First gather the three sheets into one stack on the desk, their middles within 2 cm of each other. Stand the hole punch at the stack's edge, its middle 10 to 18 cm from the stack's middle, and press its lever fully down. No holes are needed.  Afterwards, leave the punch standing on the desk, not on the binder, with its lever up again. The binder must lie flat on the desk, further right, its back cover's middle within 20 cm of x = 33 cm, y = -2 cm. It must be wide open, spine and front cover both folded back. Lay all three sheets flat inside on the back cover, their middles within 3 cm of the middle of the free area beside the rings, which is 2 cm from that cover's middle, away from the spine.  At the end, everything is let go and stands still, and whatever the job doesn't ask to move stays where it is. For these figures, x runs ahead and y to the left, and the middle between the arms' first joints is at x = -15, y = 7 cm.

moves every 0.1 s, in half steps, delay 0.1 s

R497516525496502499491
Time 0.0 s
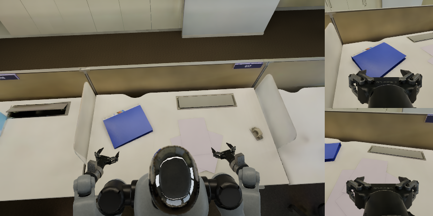C559 R588788359475556579595500530102e590751213 L421784350519555582597501477102e427741200

R494532551492504499491
R491528554492504499494e554532556
R493528555492504497488e593498555
R489536558491504497489
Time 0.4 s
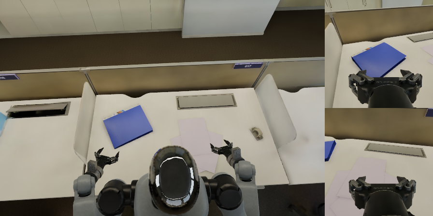C559 R588794369480561577597500525092e601754223 L421784350519555582597501477102e427741200

R489542560488502498492
R490532539491500497500e602464569
R496532541491502495489e583472577
R492536552490504498489
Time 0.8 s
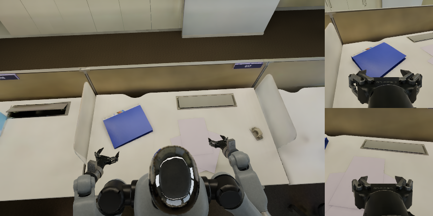C559 R586800378482566573597501523083e621749236 L421784350519555582597501477102e427741200

R494538564491502497492
R496528545492502497500e551484582
R496528545492502497489e542484583
R495534554491504497489
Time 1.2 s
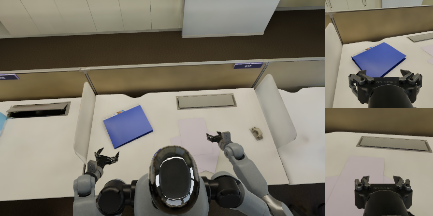C559 R585807389485571569598501520071e632747256 L421784350519555582597501477102e427741200

R496536564491506497492
R495526547492504497500e522490580
R498526546493502495489e518488579
R499532555491504495489
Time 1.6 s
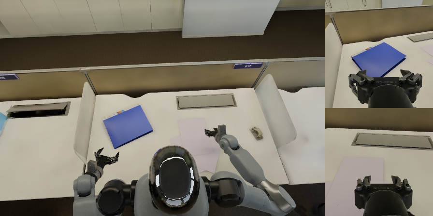C559 R584813400488576565599501517060e636747272 L421784350519555582597501477102e427741200

R498534559491504497492
R497526550494504500500e499496572
R501522539494504498491
R503518533495502496491
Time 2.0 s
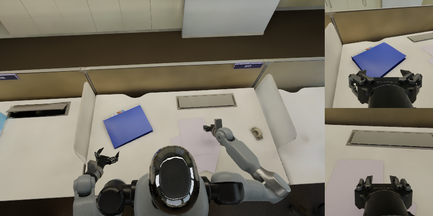C559 R583819408491579561599501514052e636747285 L421784350519555582597501477102e427741200

R497516526496502499494e498494542
R501512522
R503510516496502499500
R502508513
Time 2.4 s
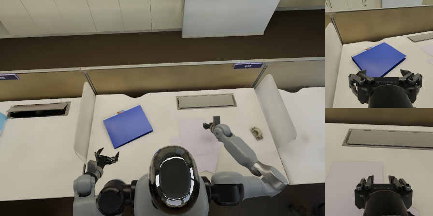C559 R583822413493581559599500512045e635747293 L421784350519555582597501477102e427741200

R500506513e507480528
R500508511e510474531
R504506512497502497500
R502506511
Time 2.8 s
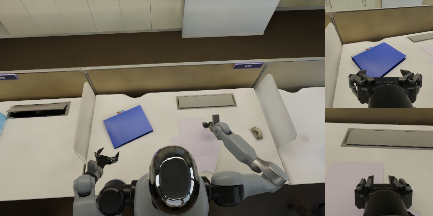C559 R583823416493582557599500512045e636744297 L421784350519555582597501477102e427741200

R497502509e507480522
R501504503e511476517
R508500501
R504500501
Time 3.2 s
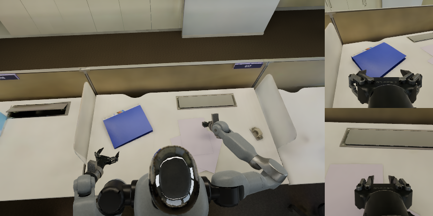C559 R582824416493582557599500511045e636743300 L421784350519555582597501477102e427741200

hold
hold
R503526499
R503550499
R500554489
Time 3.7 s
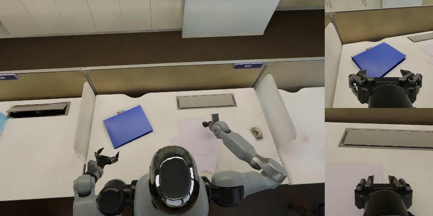C559 R583827417494581558599500511045e636743300 L421784350519555582597501477102e427741200

R500542487e503490510
R501520492500500500460e507484511
R503506497499500497460
R506506496499500497467
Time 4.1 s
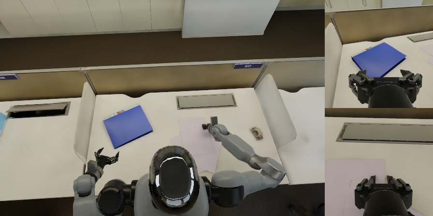C559 R583832416495581558599499511014e636743301 L421784350519555582597501477102e427741200

R496506494497500501487
R497504497499500502493
R497504497500500500493
R499504497500498500493
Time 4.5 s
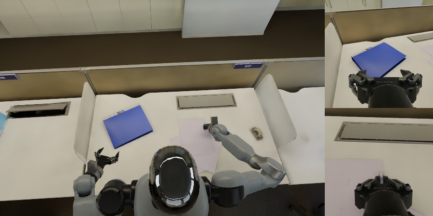C559 R583832416494582558599499511008e636742301 L421784350519555582597501477102e427741200

R500472494
R501440492
R519442477503512499493
R532460459503526499493
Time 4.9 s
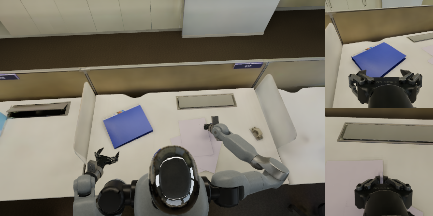C559 R585825414496582558600499507008e638739299 L421784350519555582597501477102e427741200

R520488458500518500493e519468483
R519492460502516501493e519468483
R535496451503522499493
R528500453500518500493
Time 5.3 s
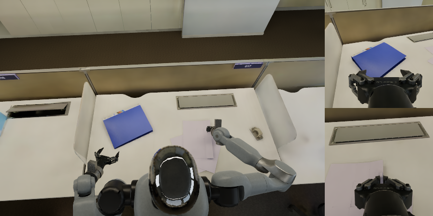C559 R591824403506582557600499491008e642733294 L421784350519555582597501477102e427741200

R525502454500518500493
R530500458502522501493
R524506458500518500493
R516500474501512498493
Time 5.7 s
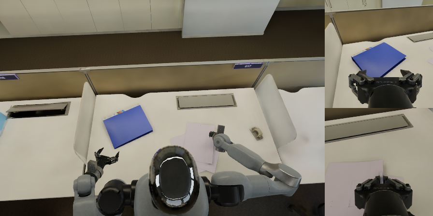C559 R596826394513582556597500478008e644730290 L421784350519555582597501477102e427741200

R512500479500510500493
R513500481502510501493
R514500484503508499493
R511500487500506500493
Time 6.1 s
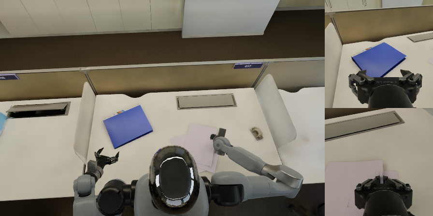C559 R598826390516582555596500472008e644729288 L421784350519555582597501477102e427741200

R509498488500506500493
R510496491
R507498492502504501493
R508498495502506501493
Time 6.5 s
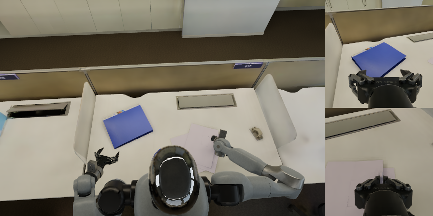C559 R600827387518582554595499468008e645728287 L421784350519555582597501477102e427741200

R507498494
R503496497
R502496501e498506495
R501496503e498508495
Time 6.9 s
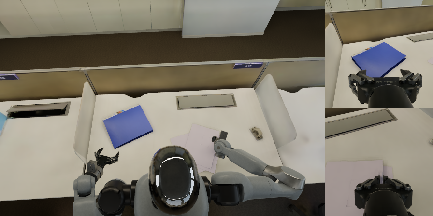C559 R601827386519582554594500466008e645727287 L421784350519555582597501477102e427741200

R501496504
R501496504
R501496504
R501496504
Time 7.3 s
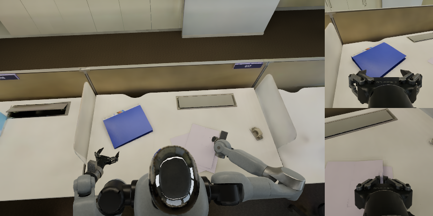C559 R601827386519582554594500466008e645728286 L421784350519555582597501477102e427741200

hold
hold
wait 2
R518502475501502498493
R535506451
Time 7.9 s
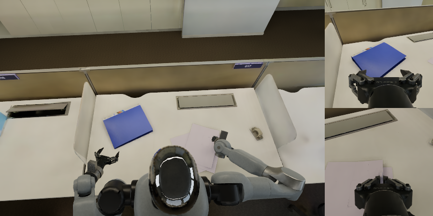C559 R602826386520581555594500466008e645727286 L421784350519555582597501477102e427741200

R529510455
R521518467496502499493
R516524474
R512522479497500501537
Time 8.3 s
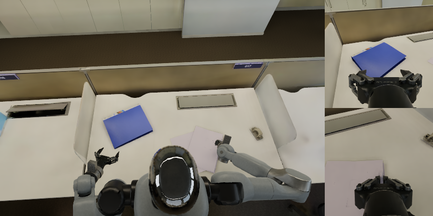C559 R607829379521581554593500464008e647721283 L421784350519555582597501477102e427741200

R509510488498500499537
R505502498500500500530
R503504497500500500510
R501504496
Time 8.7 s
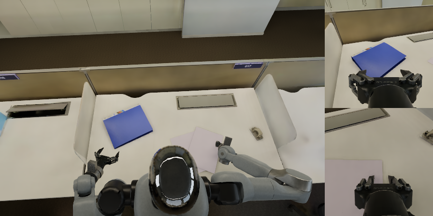C559 R608830378521582554594499465043e648720283 L421784350519555582597501477102e427741200

R501504496
hold
hold
R500510500
R500520500
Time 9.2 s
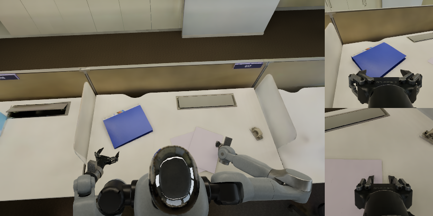C559 R608831377521582554594499465044e648721283 L421784350519555582597501477102e427741200

R499516497500500500460
R499508497500500500460
R505508493498500499468
R501508492497500501488
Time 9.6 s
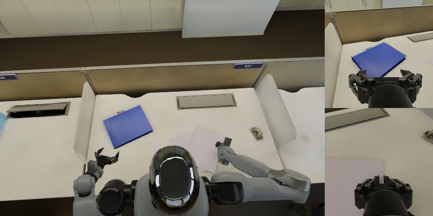C559 R608832378521581555594499465009e647722283 L421784350519555582597501477102e427741200

R498506493497500501492
R498506493497500501492
R498506495498500499492
R495470496
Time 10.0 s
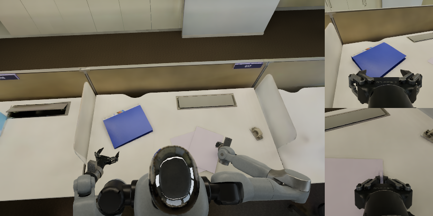C559 R608832378521581555594500465009e648720283 L421784350519555582597501477102e427741200

R488436498
R471440515502482501492
R456462528504466501492
R453484523503464499492
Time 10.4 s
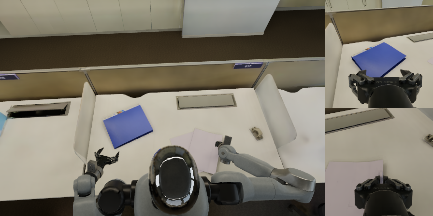C559 R602825377514583554597499476009e648716283 L421784350519555582597501477102e427741200

R449490524504464499492
R444494524504464501492
R448498526502466501492
R452498527503468499492e494526500
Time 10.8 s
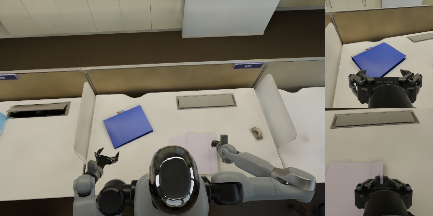C559 R591825380499583556600500503009e648717283 L421784350519555582597501477102e427741200

R459500523503472499492e494526498
R468500518504480501492
R486496516504490501492
R486496514502490501492
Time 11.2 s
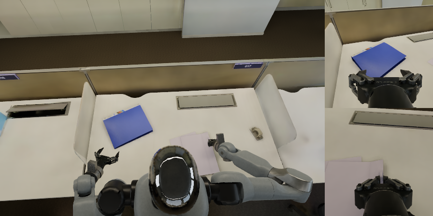C559 R584826382490582556598500518009e648721283 L421784350519555582597501477102e427741200

R484496515503488499492
R484494515503490499492
R486494514503490499492
R488494515504492501492
